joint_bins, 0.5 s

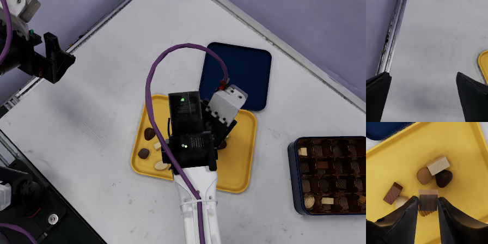R joints 48 139 129 -54 26 39, 405 72 82, 59 0 -81, 5 -100 3, 25. L joints 28 58 52 -27 14 9, 293 421 223, 84 17 -51, 20 -98 0, 86. Camera 247 -6 762, 19 20 -96, 68 -73 -2

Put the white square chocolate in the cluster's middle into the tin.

96 101 94 163 100 71 57 128 128 128 128 128 128 255
